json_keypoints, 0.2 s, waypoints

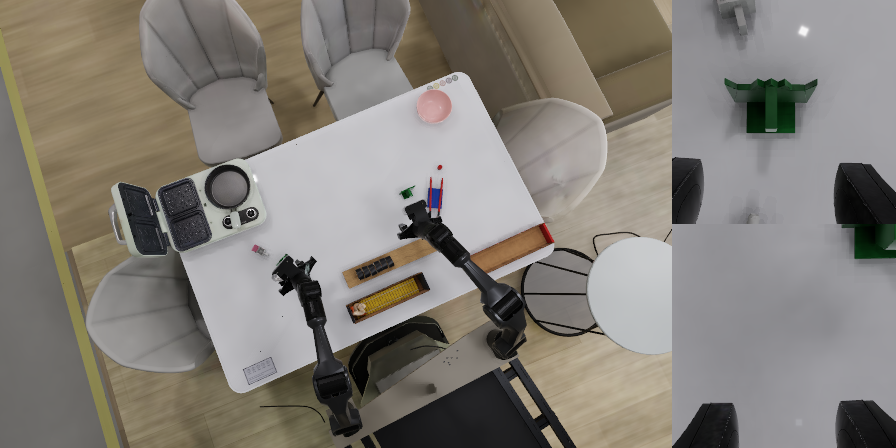R 487 -170 109, 39 7 -92, 0 -100 -7, 37. L 508 258 110, 46 17 -87, 35 -94 0, 48. Camera 401 135 1497, 13 -5 -99, -42 -91 -1
{"right": {"points": [440.5, -178.3, 219.1, 487.1, -141.7, 110.9, 487.0, -199.0, 106.7]}, "left": {"points": [452.9, 237.8, 214.3, 520.2, 226.5, 109.9, 496.2, 290.4, 109.7]}}

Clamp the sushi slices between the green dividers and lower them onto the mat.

{"right": {"points": [461.5, -205.7, 219.4, 515.6, -172.8, 113.3, 515.9, -231.8, 111.6]}, "left": {"points": [452.8, 237.7, 214.1, 520.0, 226.6, 109.7, 496.1, 290.0, 109.5]}}
